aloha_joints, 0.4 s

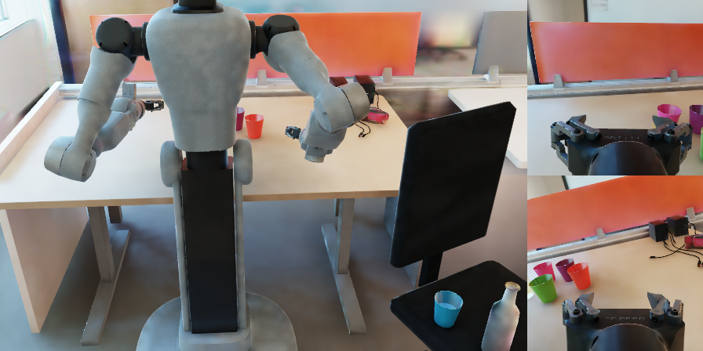R joints -144 71 45 127 35 18 -6, 237 -318 154, 95 3 -32, -4 -98 -21, 81. L joints 109 -72 -35 -130 -16 13 -2, 430 227 205, 96 -13 -23, -14 -99 -2, 102. Camera -1460 -90 919, 87 -5 -48, -6 -100 0
[1.897, -1.257, -0.615, -2.262, -0.275, 0.224, -0.030, 1.00, -2.514, 1.235, 0.789, 2.222, 0.619, 0.310, -0.113, 0.80]

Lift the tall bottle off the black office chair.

[1.897, -1.257, -0.615, -2.262, -0.275, 0.224, -0.030, 1.00, -2.629, 1.244, 0.824, 2.160, 0.730, 0.418, -0.192, 0.79]
